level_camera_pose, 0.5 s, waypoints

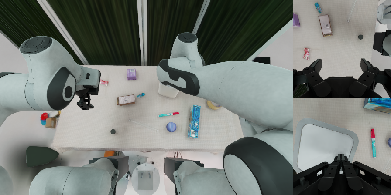R 152 690 392, 0 100 0, -3 0 -100, 2. L -247 559 236, 2 100 2, 0 2 -100, 85. Camera 873, 0 92 39, 100 0 0
R538672348500600500497500400002 L438640309502600502500502400085

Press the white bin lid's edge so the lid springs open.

R537665344500600500497500400000 L439648312513599503503503400085
